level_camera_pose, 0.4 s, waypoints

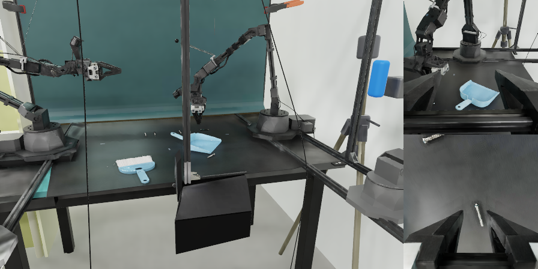R -12 377 1327, -1 100 0, 11 0 99, 26. L -307 117 1086, 97 0 24, 24 -3 -97, 65. Camera 425, 0 32 95, 100 0 0
R497594582499600500511500599026 L423529522597500524524497403065

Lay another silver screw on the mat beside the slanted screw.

R503599583501600500496500600028 L423529522597500524524498403065
